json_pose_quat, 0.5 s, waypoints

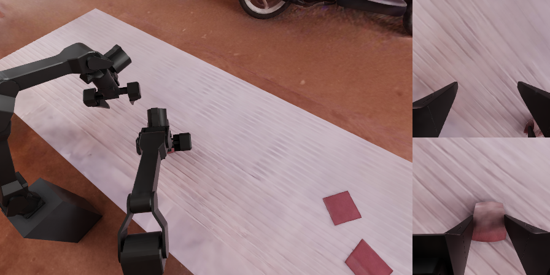R 436 84 19, 34 32 -88, 67 -74 -1, 42. L 436 304 98, 11 13 -98, 74 -67 -1, 85. Camera 228 -252 698, 41 30 -86, 59 -81 0
{"right": {"position": [0.436, 0.084, 0.019], "rotation": [0.089, -0.906, -0.350, -0.223], "gripper": 0.042}, "left": {"position": [0.436, 0.304, 0.098], "rotation": [0.039, -0.910, -0.406, -0.079], "gripper": 0.085}}

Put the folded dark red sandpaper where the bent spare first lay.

{"right": {"position": [0.442, 0.059, 0.038], "rotation": [0.088, -0.909, -0.342, -0.222], "gripper": 0.037}, "left": {"rotation": [0.038, -0.910, -0.406, -0.078], "gripper": 0.086}}
